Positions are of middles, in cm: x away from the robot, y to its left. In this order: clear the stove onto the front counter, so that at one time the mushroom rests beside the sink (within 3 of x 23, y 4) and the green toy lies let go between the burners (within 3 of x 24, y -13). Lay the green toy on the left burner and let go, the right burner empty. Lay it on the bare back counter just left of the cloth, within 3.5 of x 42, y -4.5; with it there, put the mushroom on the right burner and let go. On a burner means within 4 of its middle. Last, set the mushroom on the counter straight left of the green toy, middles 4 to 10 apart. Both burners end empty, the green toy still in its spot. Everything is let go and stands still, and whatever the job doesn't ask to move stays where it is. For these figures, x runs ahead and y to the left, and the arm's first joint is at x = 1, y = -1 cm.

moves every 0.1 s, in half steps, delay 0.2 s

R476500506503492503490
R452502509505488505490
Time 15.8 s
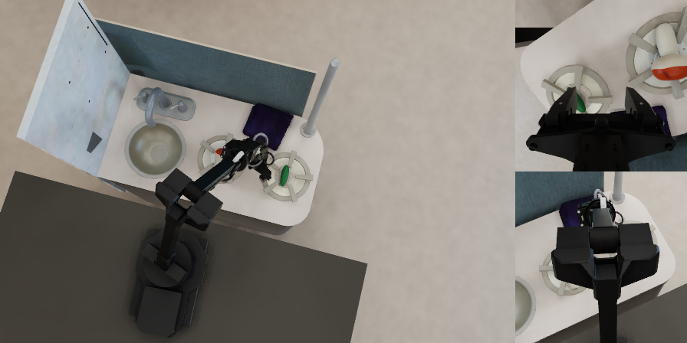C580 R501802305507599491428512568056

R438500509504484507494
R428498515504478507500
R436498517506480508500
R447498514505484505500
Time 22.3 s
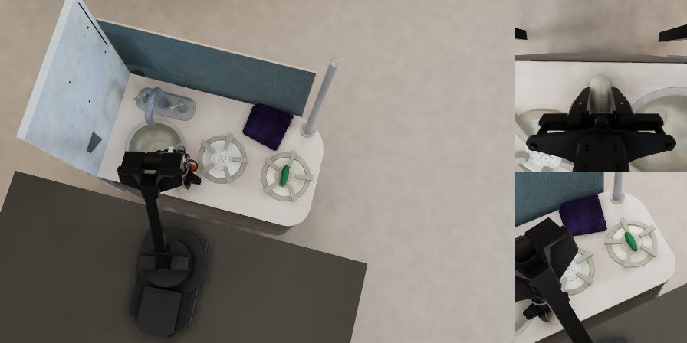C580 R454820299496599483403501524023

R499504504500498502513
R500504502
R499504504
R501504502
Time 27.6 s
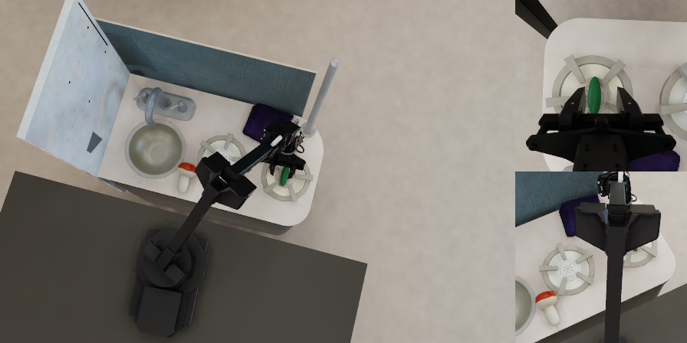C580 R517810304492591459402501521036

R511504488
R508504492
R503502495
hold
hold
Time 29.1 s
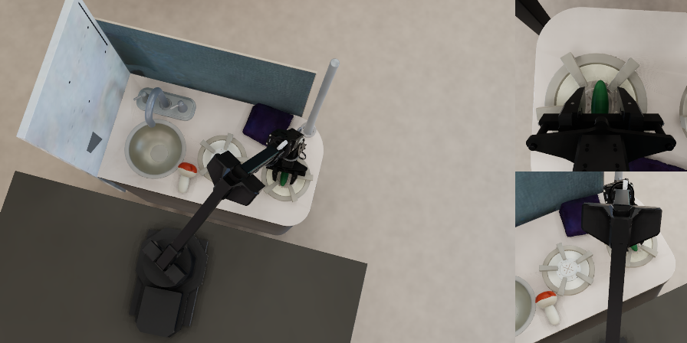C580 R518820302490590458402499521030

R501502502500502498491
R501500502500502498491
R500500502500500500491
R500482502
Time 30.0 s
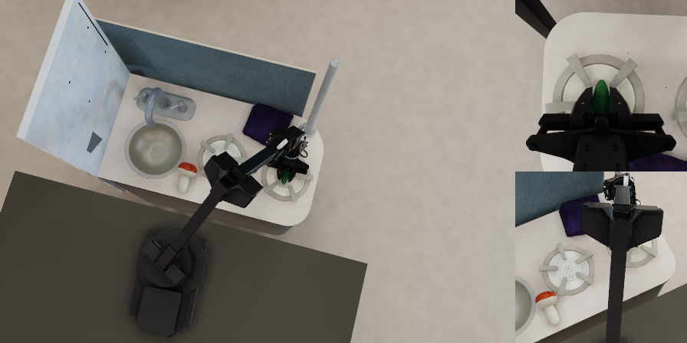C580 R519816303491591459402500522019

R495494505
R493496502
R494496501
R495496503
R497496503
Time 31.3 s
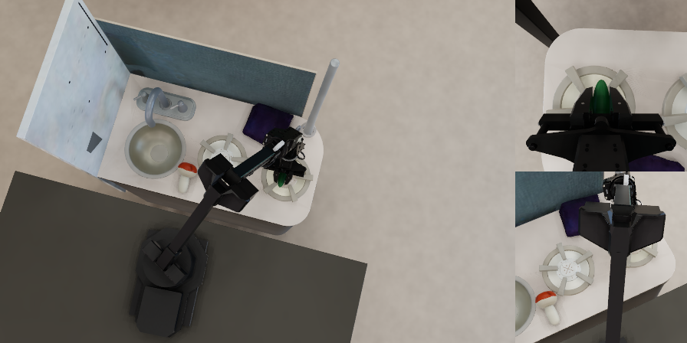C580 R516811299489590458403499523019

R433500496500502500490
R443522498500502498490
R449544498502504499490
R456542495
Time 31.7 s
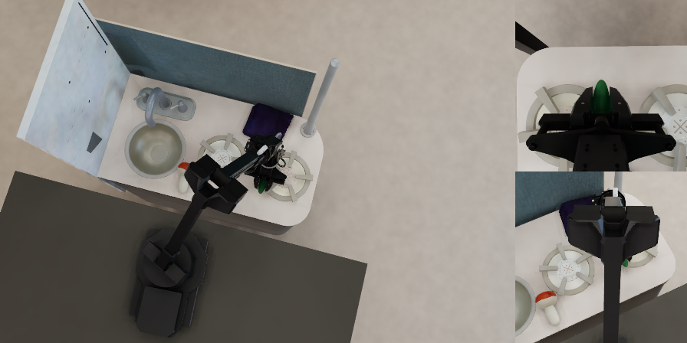C580 R504811296488590459404500528019

R475544500
R487554503498502500490
R491542502
R490524500
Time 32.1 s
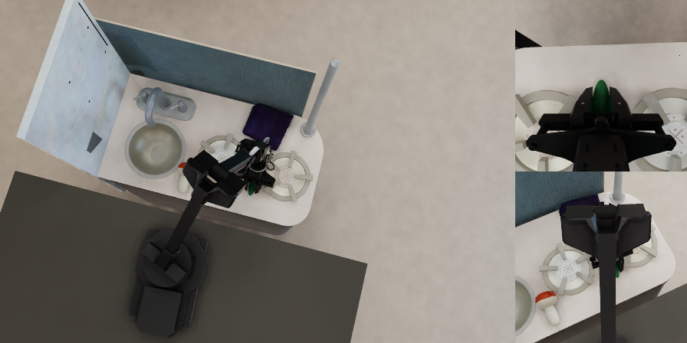C580 R498819295487591460404500530019

R496510507502498500518
R496506507502498500518
R496506507500498498512
R497506505
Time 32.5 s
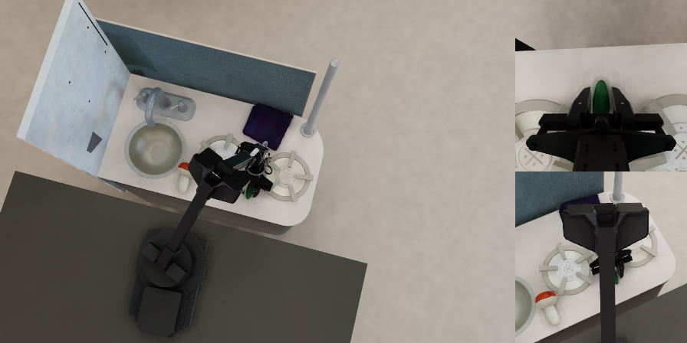C580 R497822294486590459405499531029

R497506505
R497504503
R499502504
R501490502509500498500
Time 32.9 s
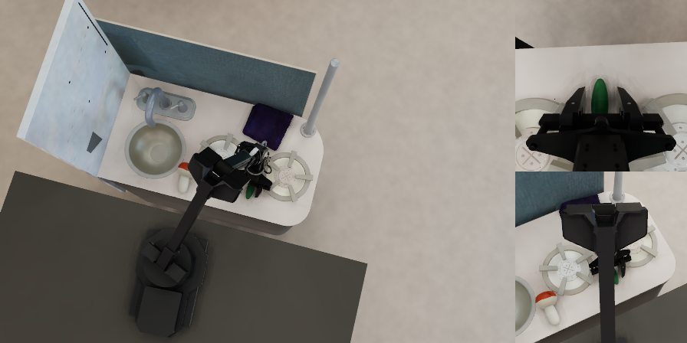C580 R496823295486590459405499530036

R501478502516500496500
R501472502522502493500
R502470499529502491500
R503470497533502490500
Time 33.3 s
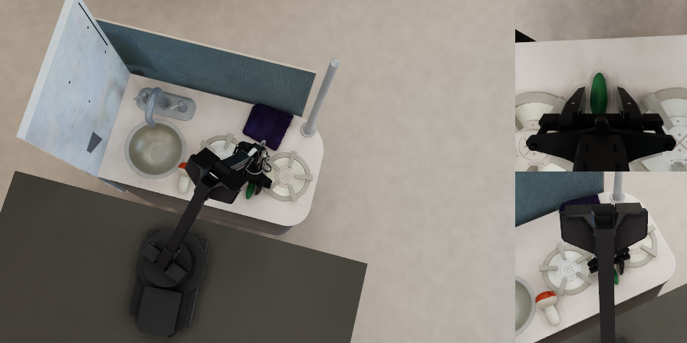C580 R497822296489593464405500530036

R503468497533502492500
R505468495531502491500
R510470492531504489500
R509482488518506494500
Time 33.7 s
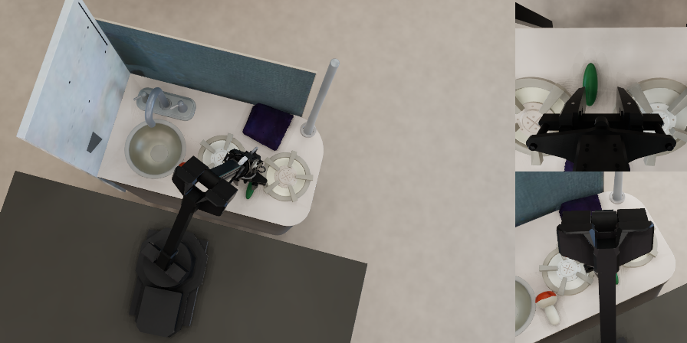C580 R494817299497599489403500526036

R507492487502506499500
R507496489
R506496491
R508496492
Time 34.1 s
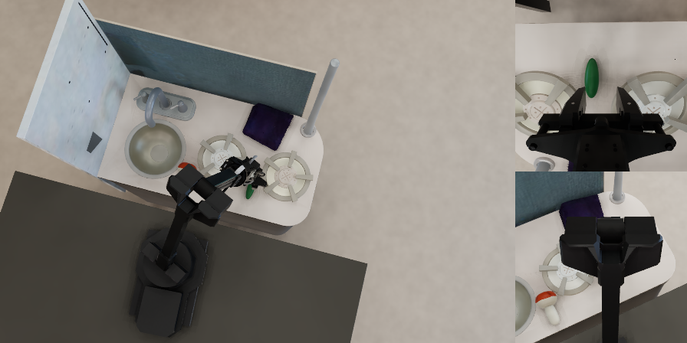C580 R495814299500600500404500527036

R508498492
R507496496
R501498494
hold
hold
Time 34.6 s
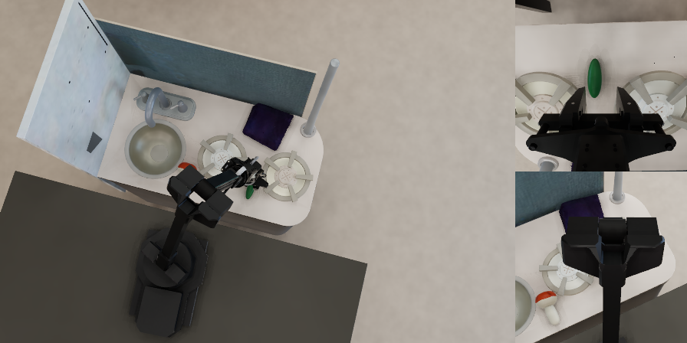C580 R496814299500600500404500528036

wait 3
R509522496
R516544494
R514554493
R506556493
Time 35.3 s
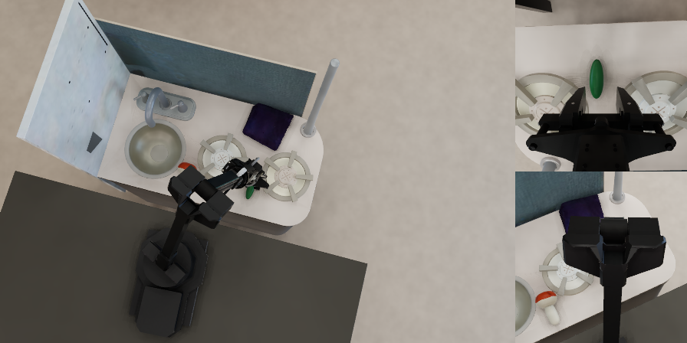C580 R496815298500600500404500529036

R502536499
R500522498
R502510500502500500473
R501506502502500500473
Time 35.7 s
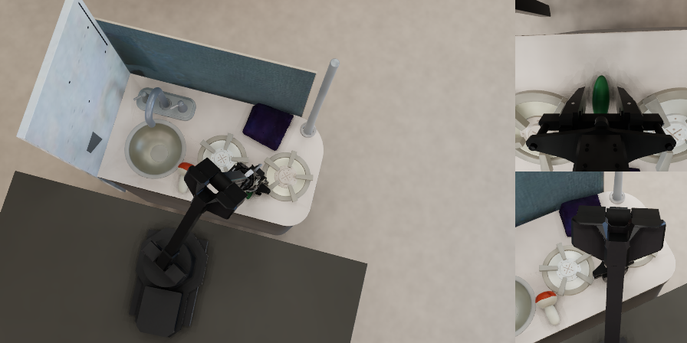C580 R497823296499600499404500529036

R501504502500500500486
R501504502500500500491
R500504500500500500491
R502504500500498500491
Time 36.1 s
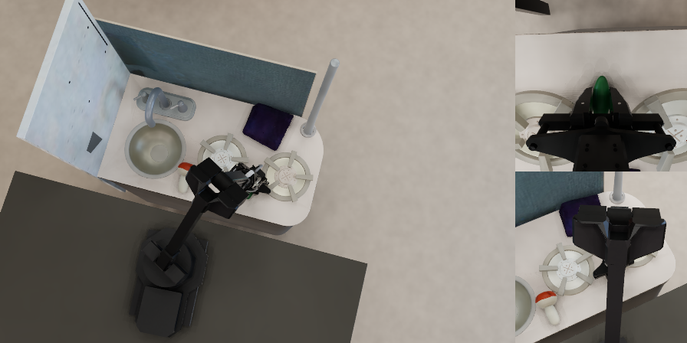C580 R497824296499600499404499528019

R500484502
R499464504
R494450509
R490440516
R490460514
R492484508
R493496502
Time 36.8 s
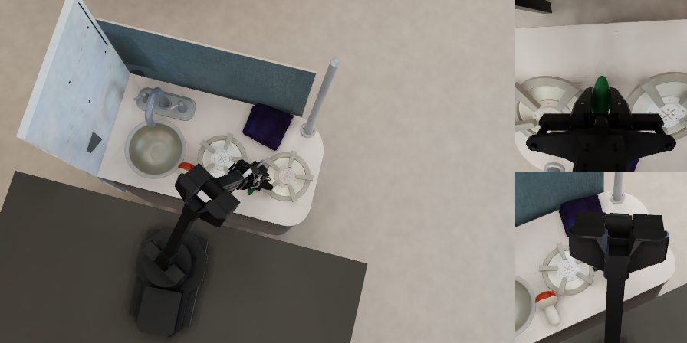C580 R499815298500600501405500530019

R494498501
R492498500
R492498500
R493496502
R495498503
hold
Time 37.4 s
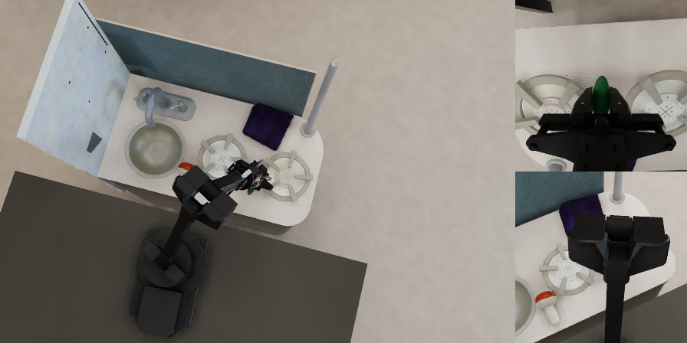C580 R498815298500600501405500531019

hold
hold
hold
hold
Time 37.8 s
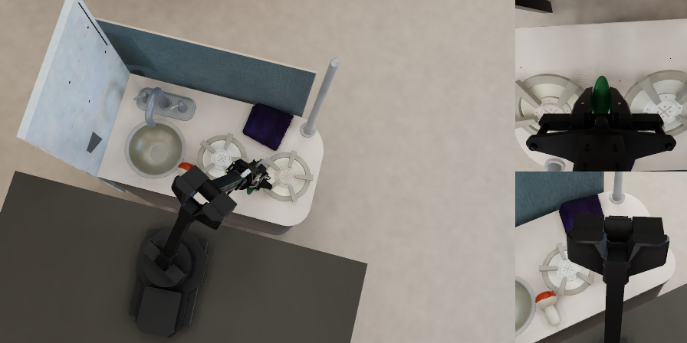C580 R498814298500600501405500530019

R482498516
R465494535
R451494550
R447494555
R453494550
R455504551
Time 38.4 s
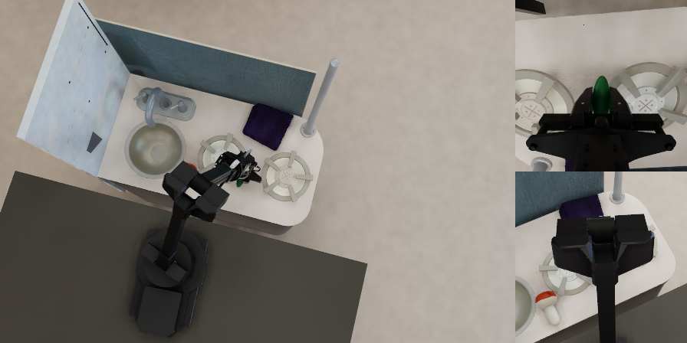C580 R492814302499600500405499532019

R452516552
R460516546
R474536522
R488550507
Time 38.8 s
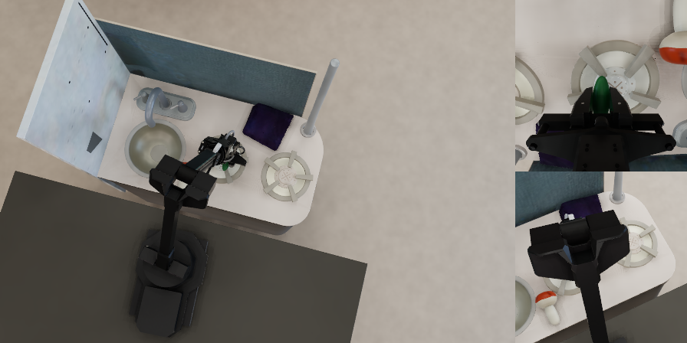C580 R482814314500600501405499531019

R498540501
R500524500
R501510504500502500514
R500506502500502500513
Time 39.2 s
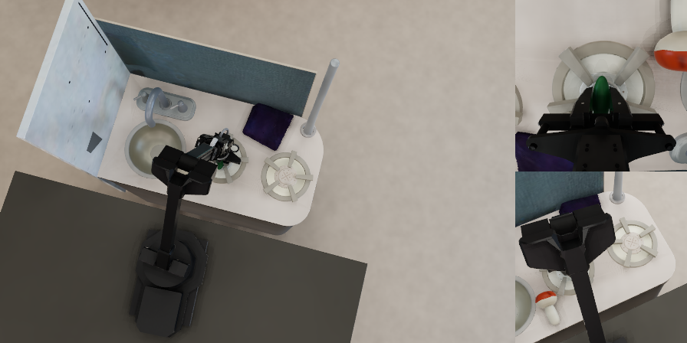C580 R479821315499600499405499530019

R501504502500500498508
R502506500
R502504500
R501504502
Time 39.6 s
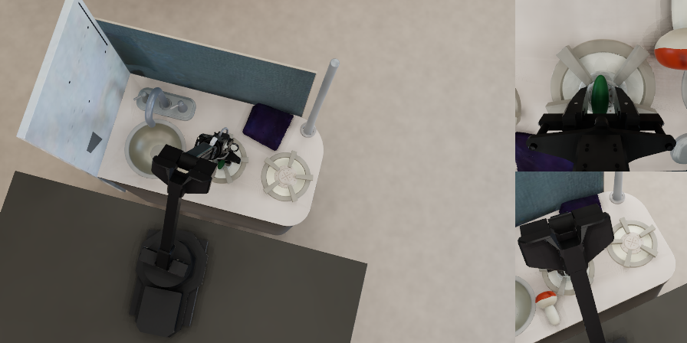C580 R479821315499600499405500531031

R502486500
R502466500
R500452500
R501438502
R501460502
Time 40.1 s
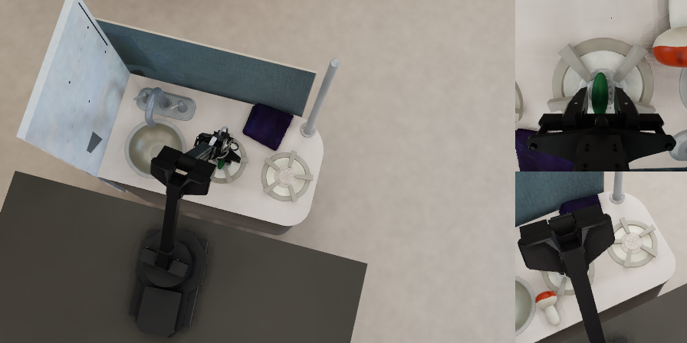C580 R479818316500600499405500530031

R502484500
R499496496
R499496496
R499498496
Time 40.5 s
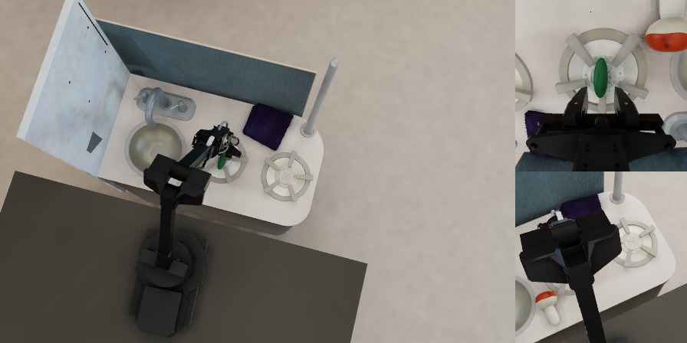C580 R480812317501600501405500530031

R500496498
R500496498
hold
hold
hold
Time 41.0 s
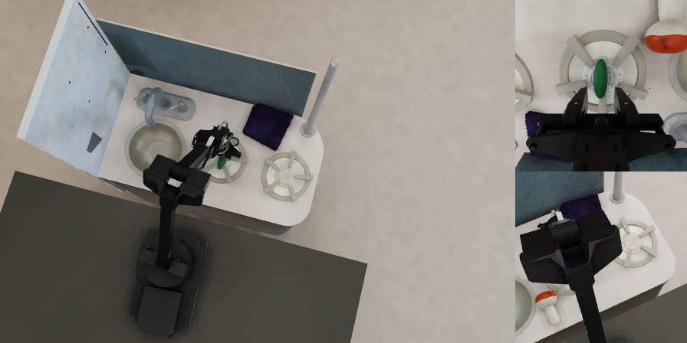C580 R479812317500600501405500530031

hold
R507520498500502500500
R512540495500504500500
R511550497
R508554494
R503538495
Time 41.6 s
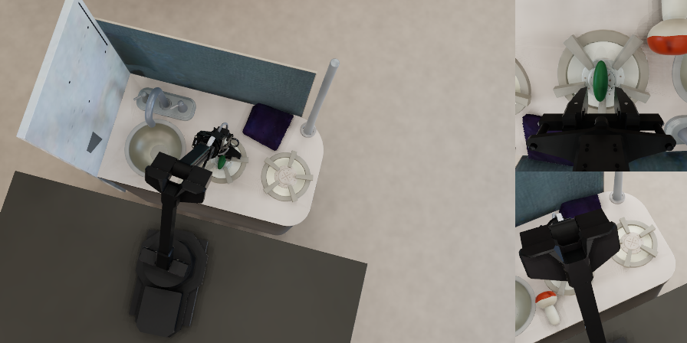C580 R479814317501600502405500530031

R502520499
R505508503502502500478
R504506501502502500478
R506504501500502500489
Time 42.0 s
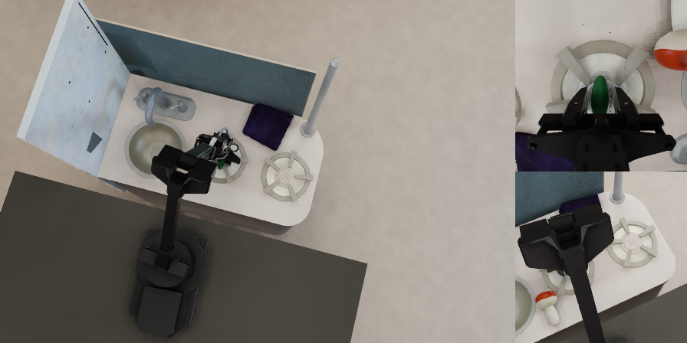C580 R479821315500600499405500530031

R506506501500502500491
R504506501502502500491
R504504499500502500491
R504484501
R503464503
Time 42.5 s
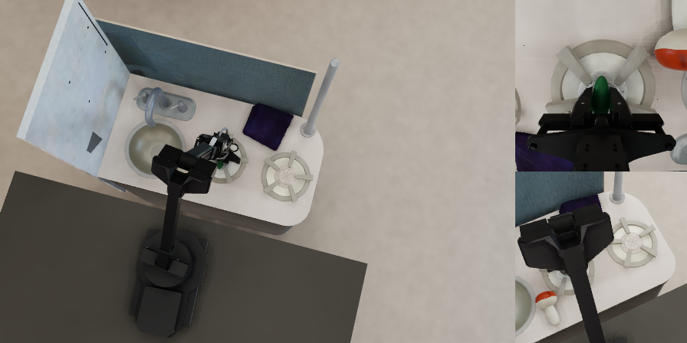C580 R479821315500600499405500530019

R505448512
R507438520
R506460516
R504482509
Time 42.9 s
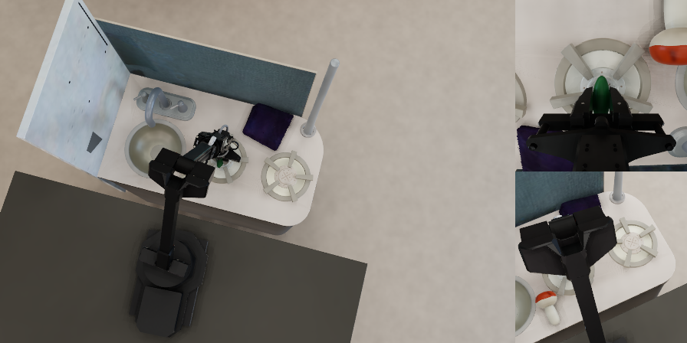C580 R479816316499600498405500530019

R500494500
R500494500
R500494502
R500494500
R500496500
hold
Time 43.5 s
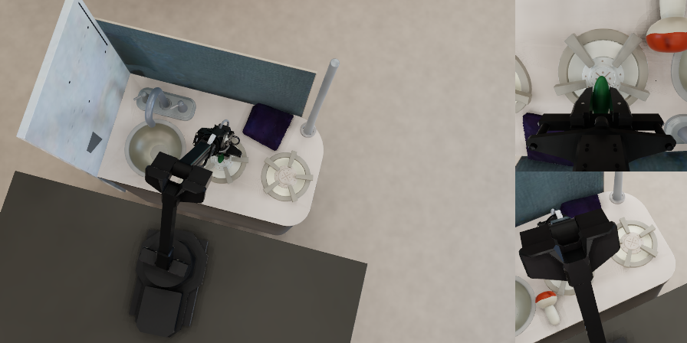C580 R480813318500600499405500530019

hold
hold
R505498528
R509498556500498500490
R510498575
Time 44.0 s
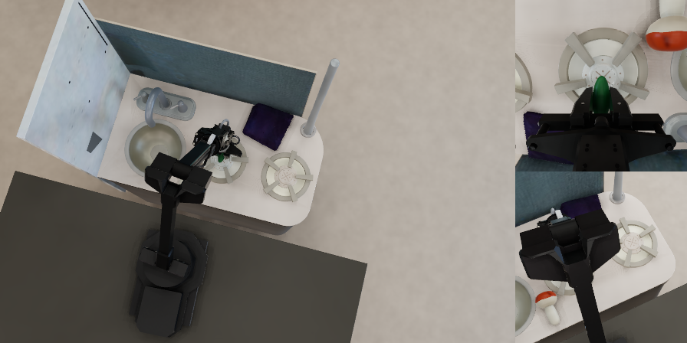C580 R480812319500600499405500530019

R507506570500498500490
R507506572
R500506541
R495526538
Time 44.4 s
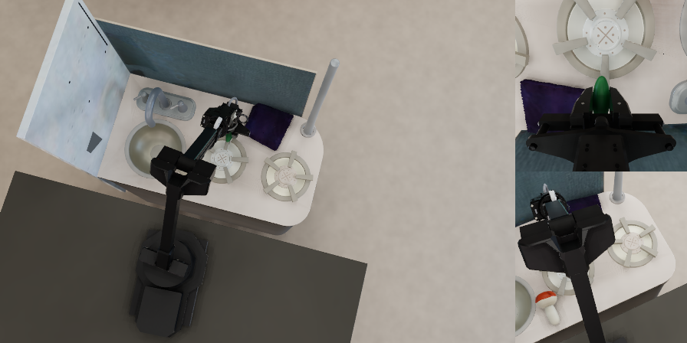C580 R485810332500600501405500532019

R494546548500496500490
R493550552
R487558526
R485560509
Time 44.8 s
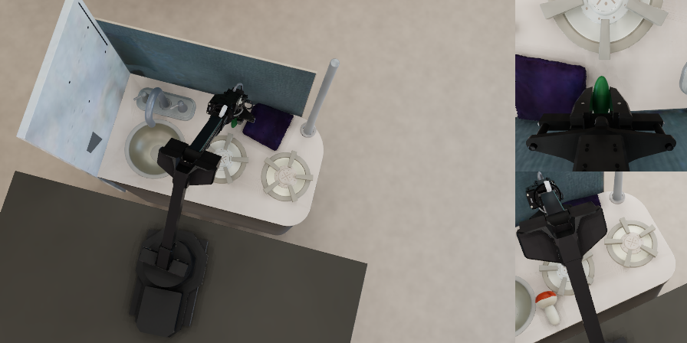C580 R488814342501600503405500532019

R485544501
R487526503
R488516505
R486512505500496500515
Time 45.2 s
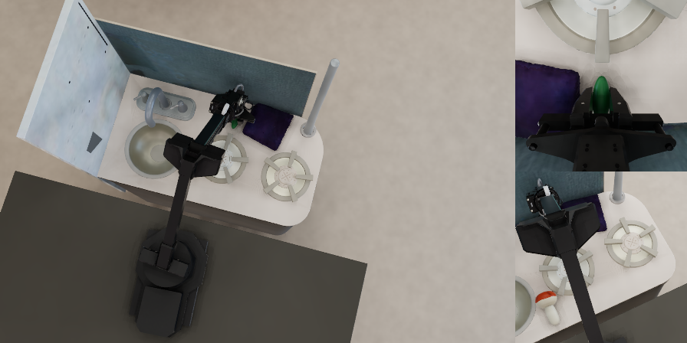C580 R488823343500600500405500532019

R487510503500496500515
R487508503500498500510
R486508505
R486506505
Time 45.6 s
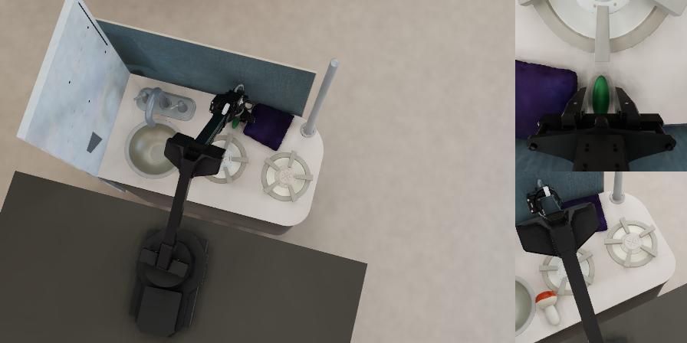C580 R488823343500600501405500532032

R487508503
R489490501
R493470502
R498456501
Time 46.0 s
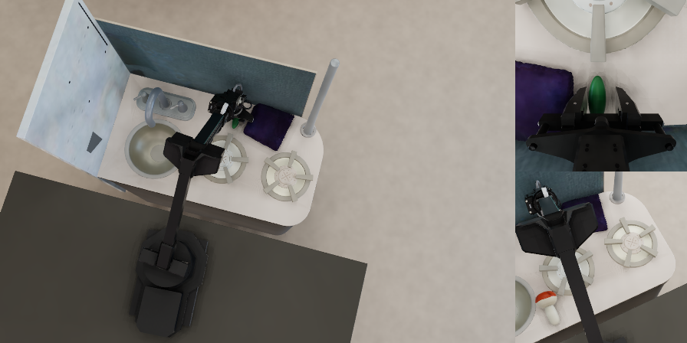C580 R487824344500600501405500531032

R501444502
R500462502
R498486500
R497498497
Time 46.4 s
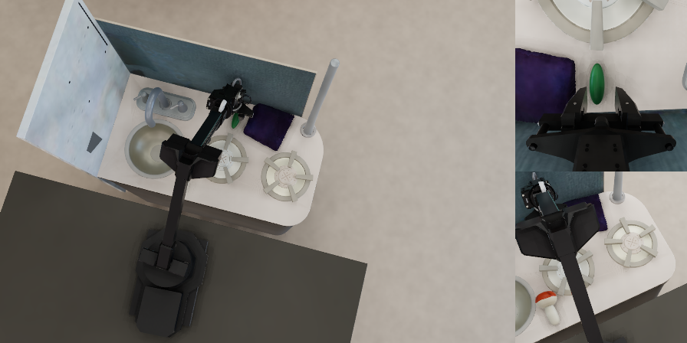C580 R487817345501600503405500531032

R497498495
R497498495
hold
hold
hold
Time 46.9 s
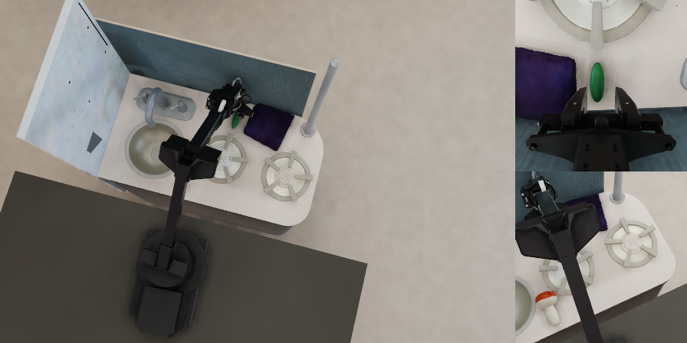C580 R487816345501600503405500531032

hold
hold
hold
R494478490500500502513
R488458483498498501513
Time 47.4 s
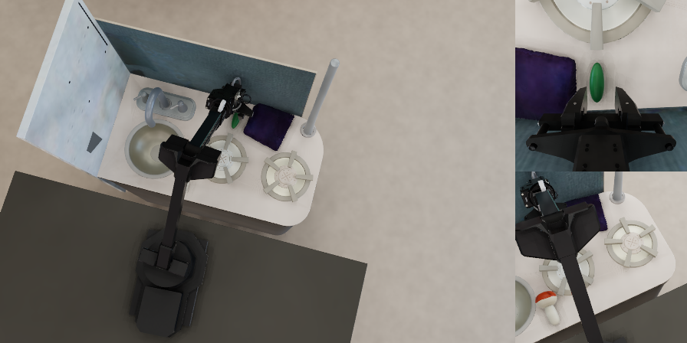C580 R487816345501600502405500531032

R471444460496498501507
R455440440496498501500
R450462434496496501500
R457482442496496501500
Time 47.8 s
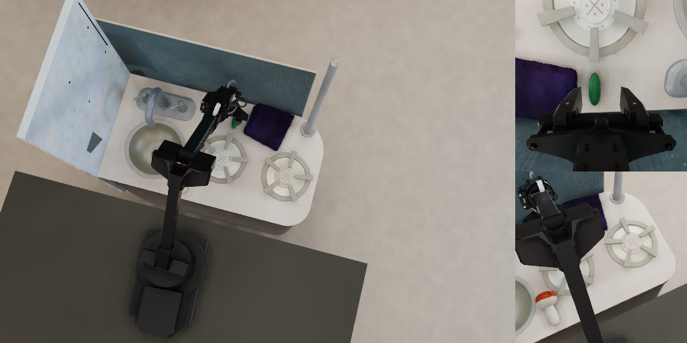C580 R482808338500600499405500530045

R458494444
R473496467
R473496467498498500500
R466498455498498501500
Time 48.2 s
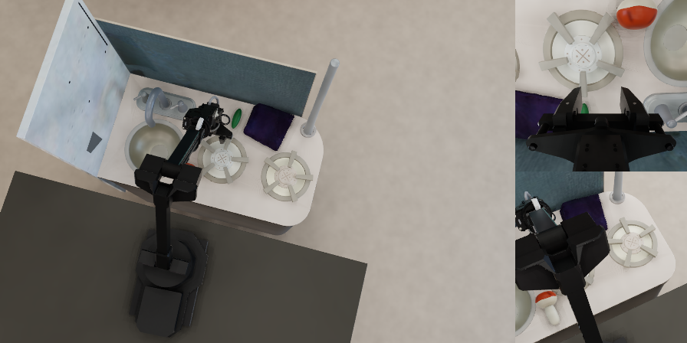C580 R474804327498600495404500529045

R459500442
R474500465
R472498464498498501500
R467498459
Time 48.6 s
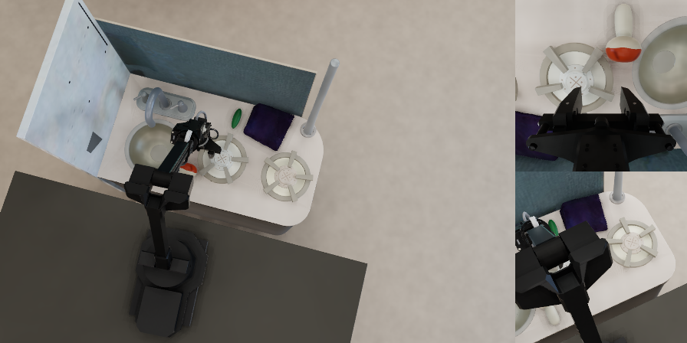C580 R467804316498600492404500528045

R465500456498498501500
R471500466
R484500482
R487500486500500502500
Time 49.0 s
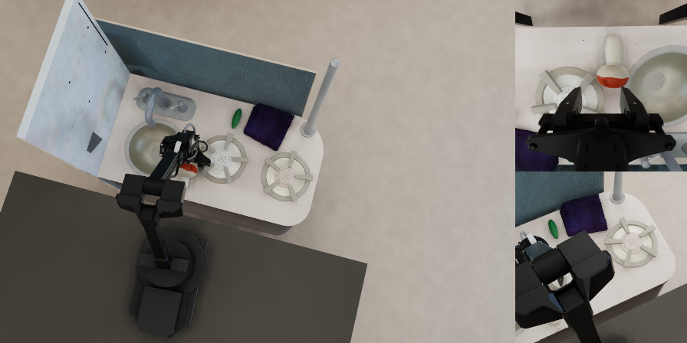C580 R461804309498599490404500527045

R485500484
R485500484
R488500489
R490502489500500500500
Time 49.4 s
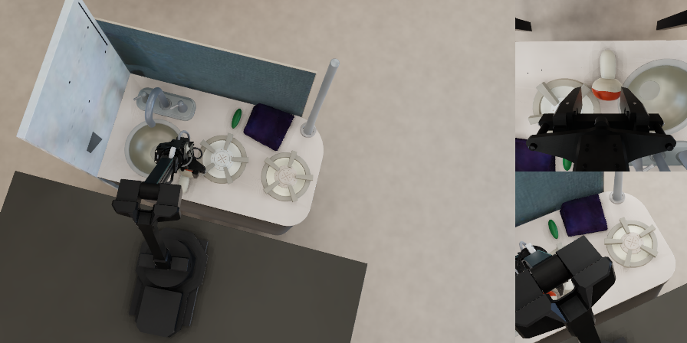C580 R458804304497599489404500526045

R490500491
R490500491
R490500489
R495500495
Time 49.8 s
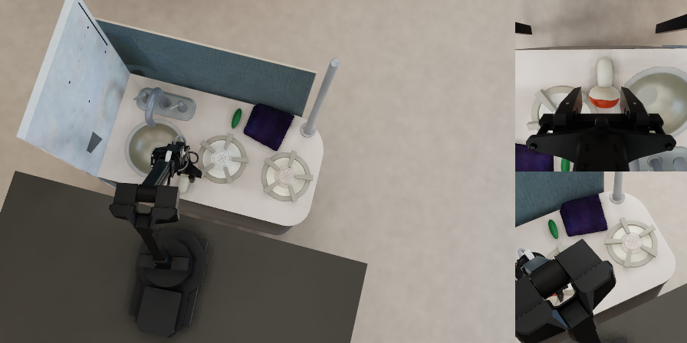C580 R456804301497599488404500526045

hold
hold
hold
hold
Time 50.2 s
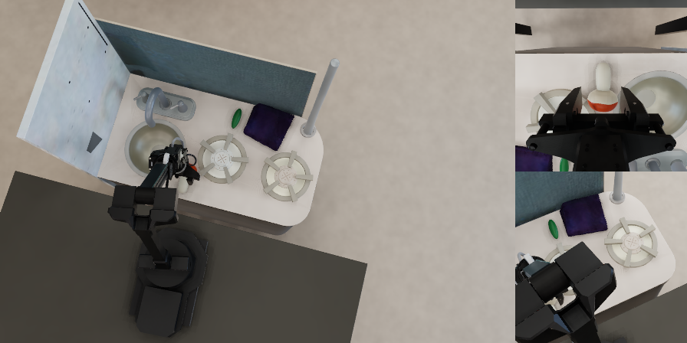C580 R455804300497599488403500526045

R501522502
R503544503
R505564497496502501500
R506574493494504501500
R506552493494502501500
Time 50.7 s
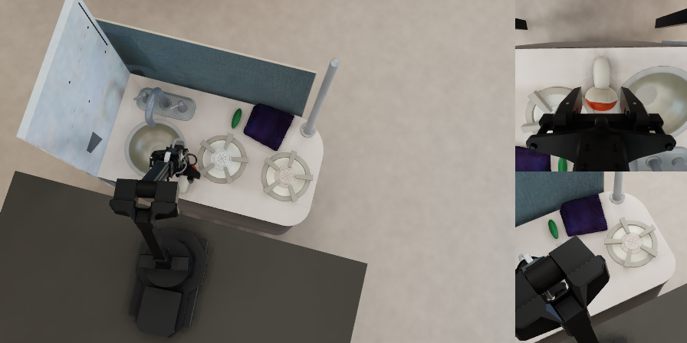C580 R455808302497600492404499527045

R505540495
R506542501
R505534497
R505522497
